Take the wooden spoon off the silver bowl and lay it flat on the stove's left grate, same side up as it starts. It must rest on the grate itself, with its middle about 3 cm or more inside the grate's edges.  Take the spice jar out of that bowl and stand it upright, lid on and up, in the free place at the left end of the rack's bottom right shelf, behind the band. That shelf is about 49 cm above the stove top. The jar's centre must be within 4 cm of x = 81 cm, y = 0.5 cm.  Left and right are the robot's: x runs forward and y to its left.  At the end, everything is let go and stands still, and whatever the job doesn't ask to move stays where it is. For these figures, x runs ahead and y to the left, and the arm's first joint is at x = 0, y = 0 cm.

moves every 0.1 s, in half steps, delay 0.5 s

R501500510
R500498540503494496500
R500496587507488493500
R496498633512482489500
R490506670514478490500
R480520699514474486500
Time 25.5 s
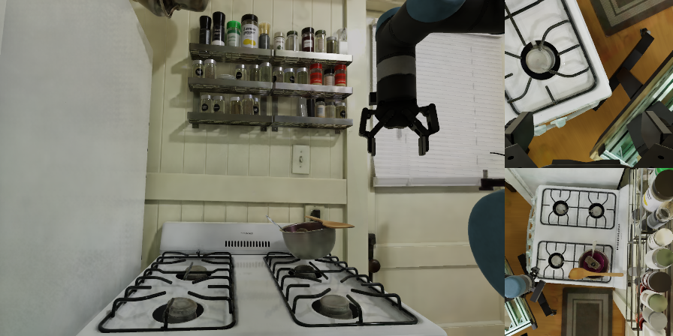C495 R576479383499600500595501468085

R470538718516470484500
R456558726517470482500
R447578723518470484500
R438596713516472484500
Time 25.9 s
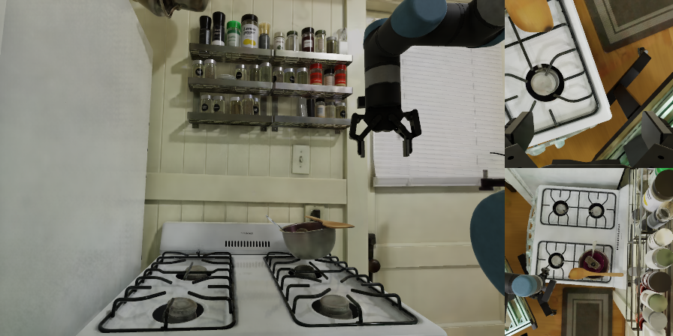C495 R576479400503600505597499475085

R435606691516474484500
R435606663514476486500
R442600629512480488500
R453584594507486491500
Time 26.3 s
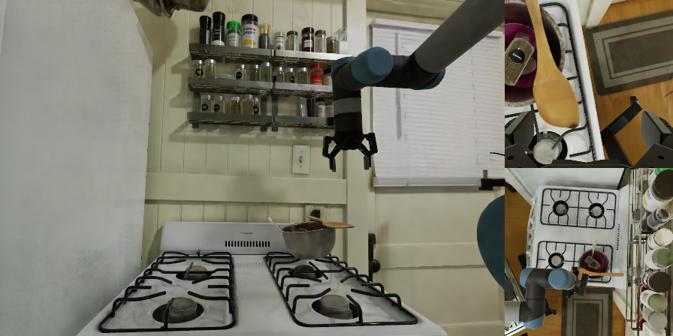C495 R570486439510598517599491492085

R468558554505492493500
R485528522
R495510503
R498506498
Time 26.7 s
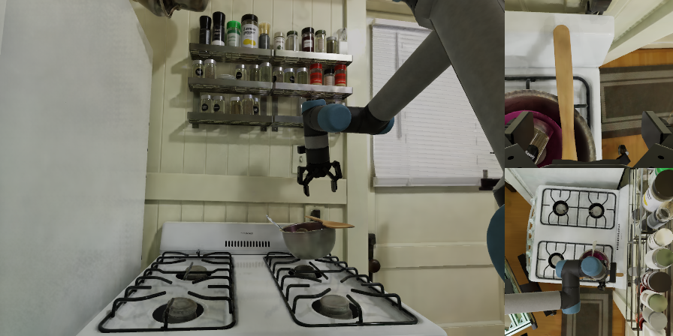C495 R559503473515594529598482506085

R498506498
R498506498
R500504498
hold
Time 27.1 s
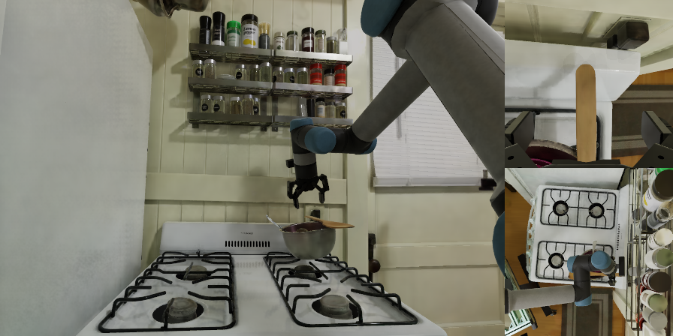C495 R554512483517593533597478510085

hold
R502514498500498500463
R504526499500498500463
R506534499500498500466
R506528501500500500480
R508526501500500500488
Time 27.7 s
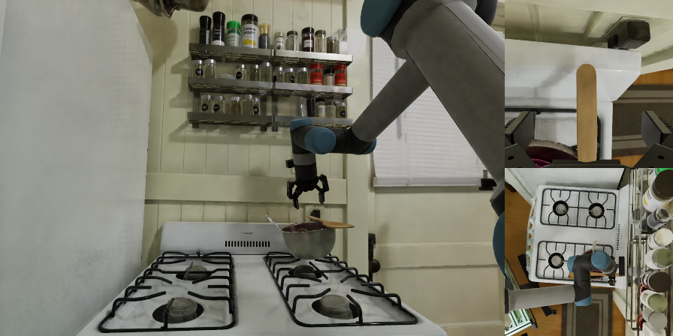C495 R554512483517593533597478510085

R508526501500500500494
R510526501500500500495
R508520501
R508516501
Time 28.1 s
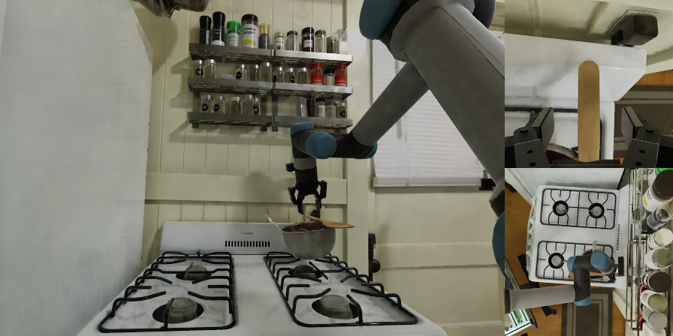C495 R554516482517593534597478511051

R506516501
R506512501
R504506501
R504500501
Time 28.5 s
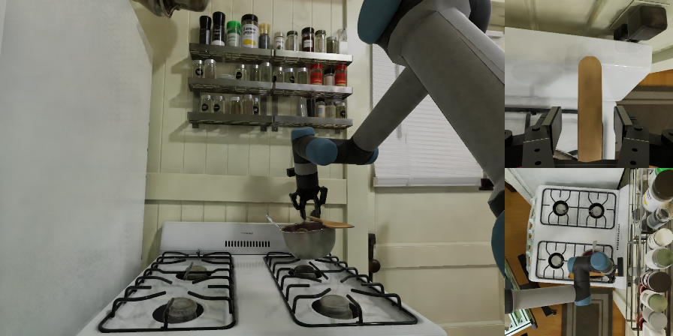C495 R555520482517593534597478511042

hold
hold
hold
R502500500500500500460
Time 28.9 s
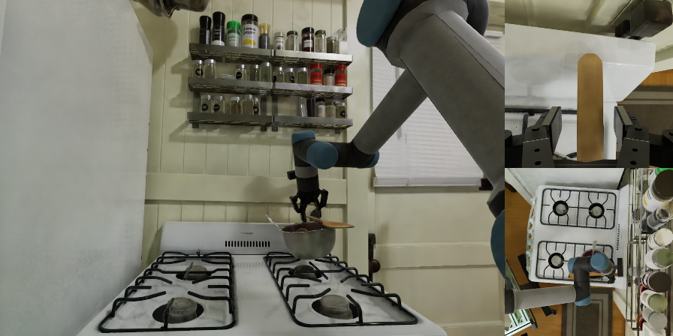C495 R555522483517593534597478511043

R500500500500500500460
R500498500500500500460
R500498500500500500474
R500498500500500500480
R500498500500500500480
R500486500500500500480
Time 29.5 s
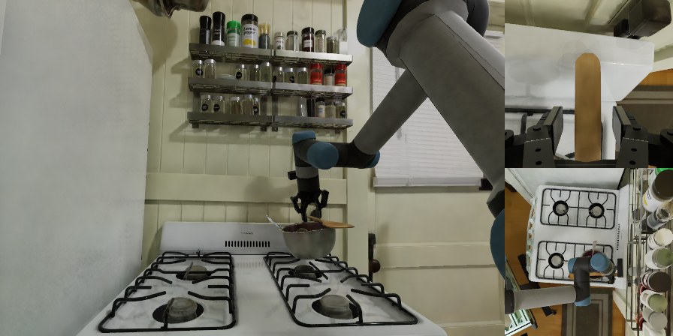C495 R556523483517593533597478511033

R500474500
R500464502
R500470502
R500470502
R500470502
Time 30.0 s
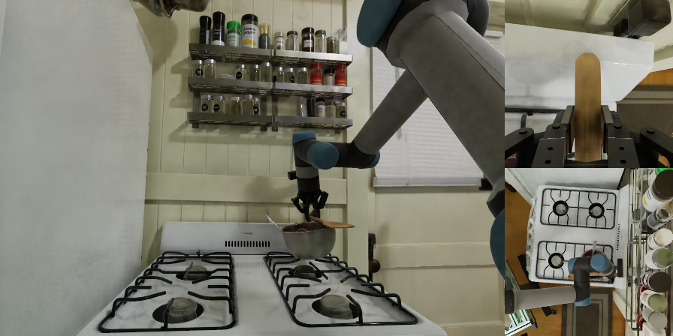C495 R556522482517593533597478511020

R500474502
R500484502
R500490502
R500492502
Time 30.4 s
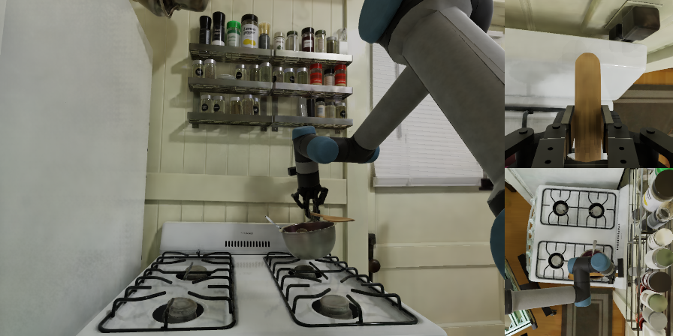C495 R556519482517593533597478511020

R500492502
R500494502
R500496502
hold
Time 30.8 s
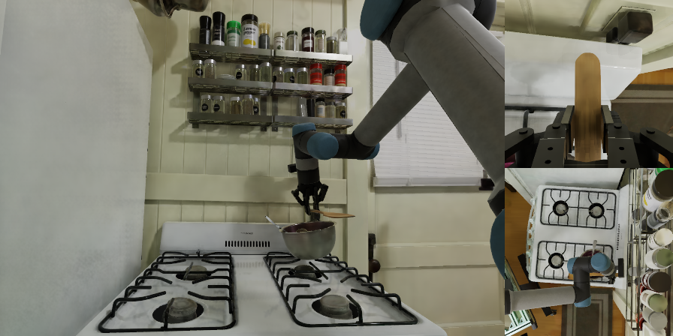C495 R556516482517593533597478511020

hold
hold
R473492488500500502490
R409474455501502508490
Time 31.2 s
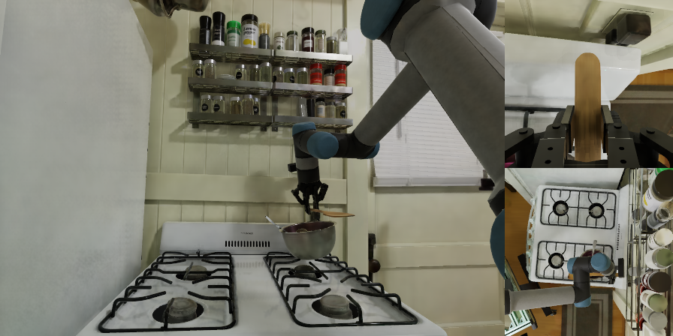C495 R556515483517593533597478511020

R327450405500502514490
R273432359499504518490
R267428332498504518490
R305436337498504516490
R369456381498502512490
R440480441
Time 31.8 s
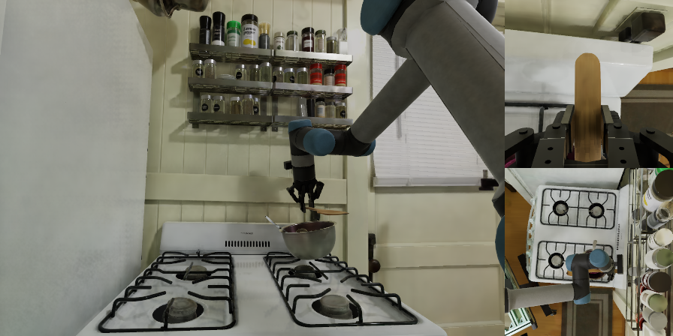C495 R547512478515593533598481511020

R482496481
R499502496
R499504496
R498504498
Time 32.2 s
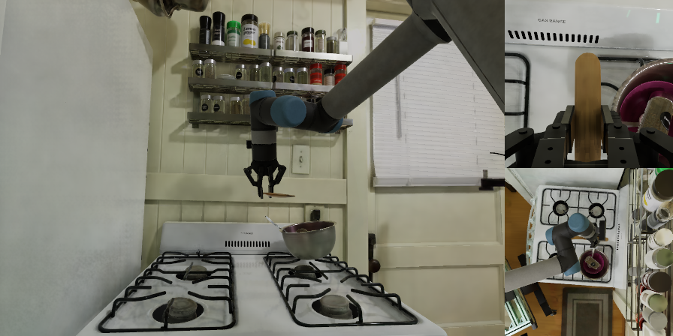C495 R510500451506594532599491508020

R498504498
R498504498
R498504498
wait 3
R481526493
R435588473499502504490
R383664439499504508490
R357712407499504510490
R370708393497502510490
R413650415497502508490
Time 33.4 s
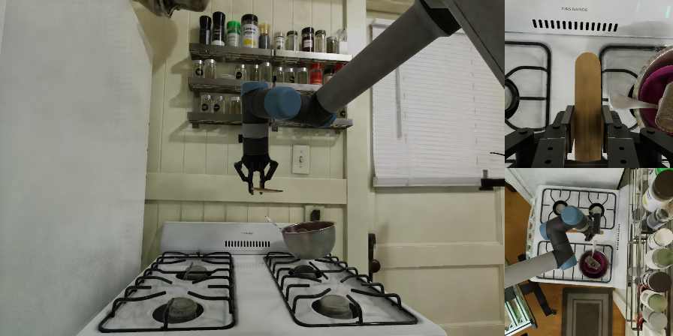C495 R505499446504595532599493508020

R460574456
R489522488
hold
hold
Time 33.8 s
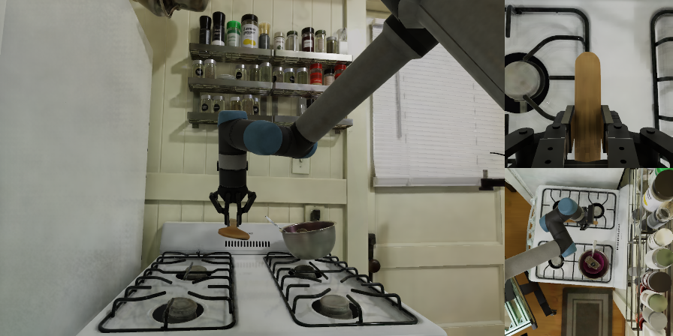C495 R485526435500595532600498506020

hold
hold
hold
hold
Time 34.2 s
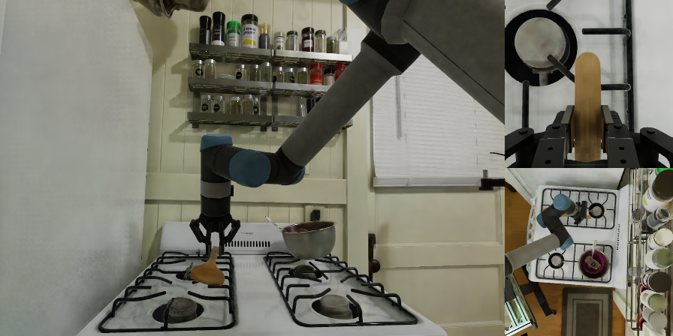C495 R477540427498595531600500506020

hold
R500508500
R500518502
R500524502
R500522502
R500520500
R502518500
R502516500
R502516500
R500514500
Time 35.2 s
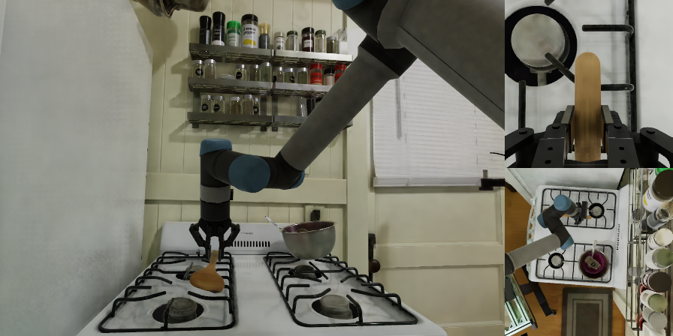C495 R477543427498595531600500506020

R502508500
hold
hold
hold
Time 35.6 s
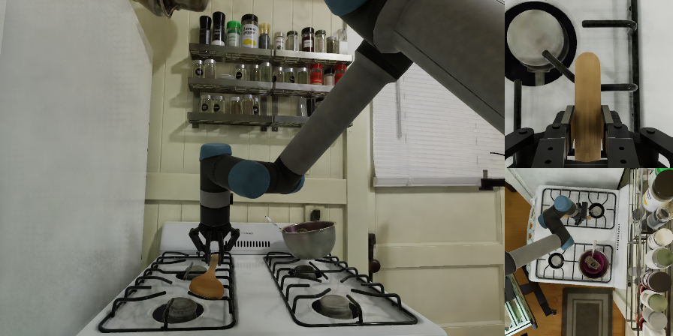C495 R477546427498595531600500506020

hold
hold
R500500500500500500533
R500498500500500500533
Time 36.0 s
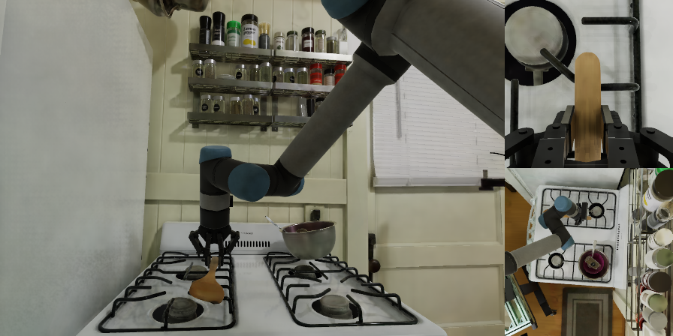C495 R477547427498595531600500506020

R500498500500500500533
R500498500500500500523
R500486500500500500512
R500474500
R500464502
R500470502
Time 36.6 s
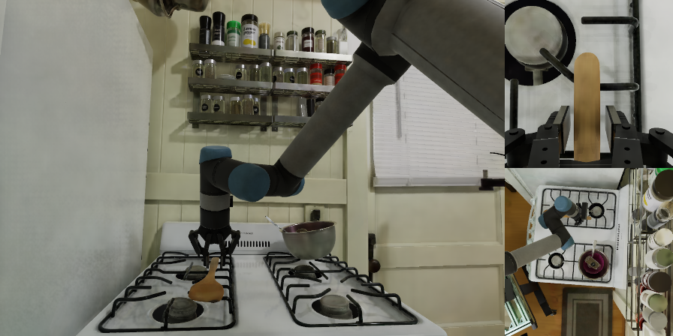C495 R477547427498595530600500506035

R497482504
R498490502
R498494502
R500496502
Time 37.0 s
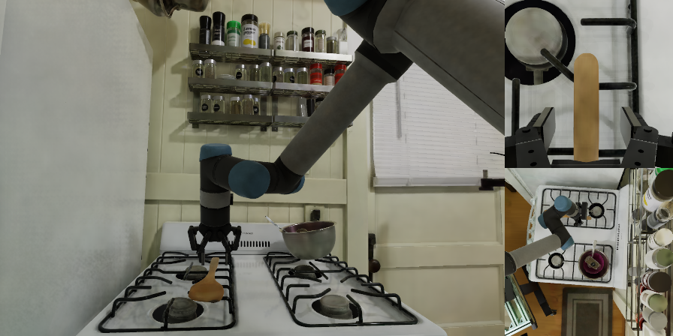C495 R477545427498595530600500506052

hold
hold
hold
hold
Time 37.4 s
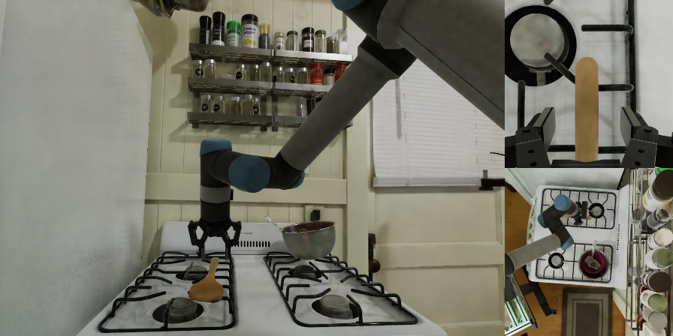C495 R477543427498595530600500506052

hold
R510490503498502500500
R537472513490508501500
R578446523480516501500
R615418528471524504500
R638398521465530505500
R650386507460534509500
R646386492460536509500
R630394480466534511500
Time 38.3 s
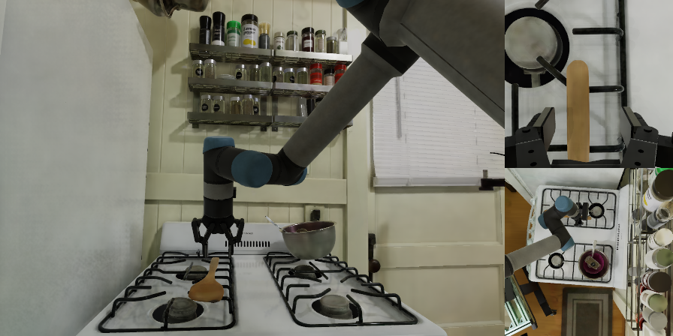C495 R481540428499596527600500503052

R600412476473528508500
R565442481483518508500
R530474490492508503500
R508494499
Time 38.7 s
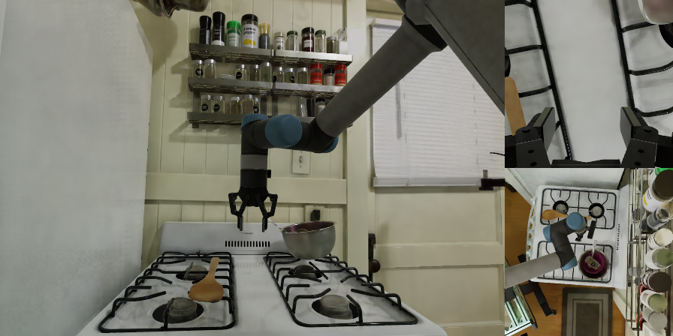C495 R505522431499600505599502484052

hold
hold
hold
hold
